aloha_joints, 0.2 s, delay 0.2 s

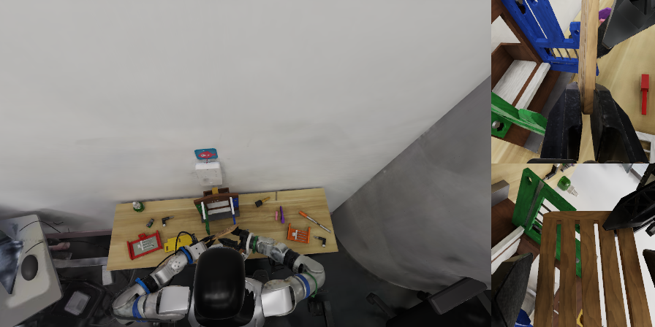R joints -33 -49 62 -7 -93 -3 -22, 220 16 155, 29 93 -22, -56 35 75, 80. L joints 2 62 -33 -28 -12 -4 -5, 204 64 157, 58 -71 -39, -81 -47 -34, 6. Camera 30 -40 1205, 43 -2 -90, -1 -100 2
[0.029, 1.079, -0.573, -0.482, -0.208, -0.068, -0.092, 0.07, -0.576, -0.864, 1.082, -0.126, -1.631, -0.045, -0.380, 0.99]

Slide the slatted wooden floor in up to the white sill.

[0.029, 1.080, -0.571, -0.482, -0.208, -0.068, -0.092, 0.00, -0.539, -0.929, 1.066, -0.169, -1.617, -0.032, -0.410, 0.99]
